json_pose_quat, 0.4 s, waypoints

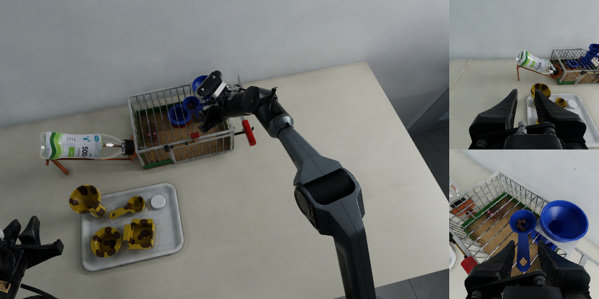R 582 -99 135, 52 48 -71, 69 -73 0, 38. L 303 297 259, 89 -1 -46, -2 -100 -2, 30. Camera 68 -40 864, 46 -10 -88, -21 -98 0
{"right": {"position": [0.582, -0.099, 0.135], "rotation": [0.141, -0.859, -0.341, -0.356], "gripper": 0.038}, "left": {"position": [0.303, 0.297, 0.259], "rotation": [0.003, -0.855, 0.011, -0.518], "gripper": 0.030}}

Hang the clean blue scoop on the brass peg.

{"right": {"position": [0.583, -0.094, 0.131], "rotation": [0.141, -0.857, -0.344, -0.357], "gripper": 0.002}, "left": {"position": [0.303, 0.298, 0.259], "rotation": [0.004, -0.856, 0.012, -0.518]}}
